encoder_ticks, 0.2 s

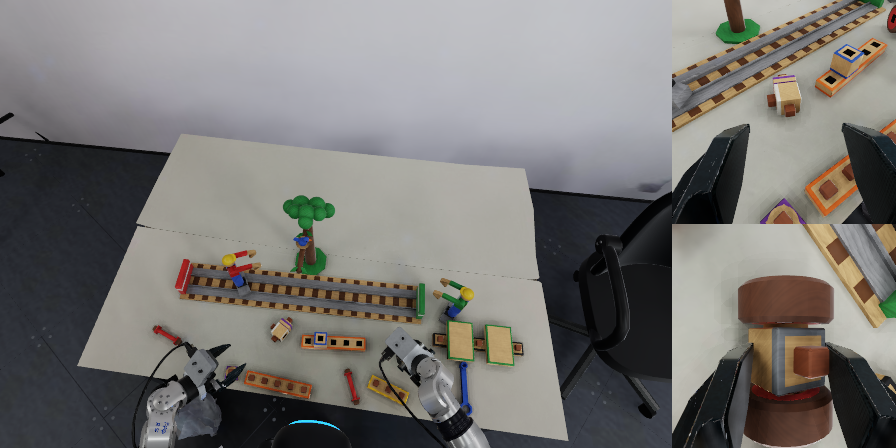R joints -31 -59 16 -26 19 68 33, 300 -185 38, 51 21 -84, 71 -65 27, 38. L joints 17 50 42 -35 -42 39 -48, 227 206 125, 69 -60 -42, -65 -76 0, 53. Camera 49 -21 1073, 49 3 -87, 9 -100 1
1691,1372,2231,1752,2269,2822,2422,38,2241,2617,2522,1655,1568,2495,1503,53

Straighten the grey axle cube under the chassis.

1747,1373,2258,1669,2205,2809,2326,0,2241,2617,2522,1655,1568,2495,1503,51
